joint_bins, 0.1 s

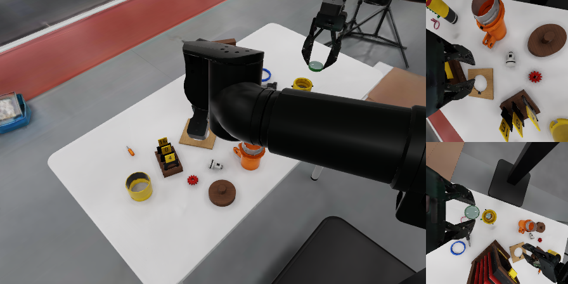R joints -45 -61 46 -109 5 20 89, 413 -256 200, -9 26 -96, 95 31 -1, 45. L joints 95 162 73 -63 -108 -50 17, 549 75 56, 14 -22 -97, 85 53 0, 45. Camera 73 535 789, 45 -44 -77, -70 -71 0

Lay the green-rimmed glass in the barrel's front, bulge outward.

126 131 130 127 129 132 128 0 128 128 128 128 128 128 128 119
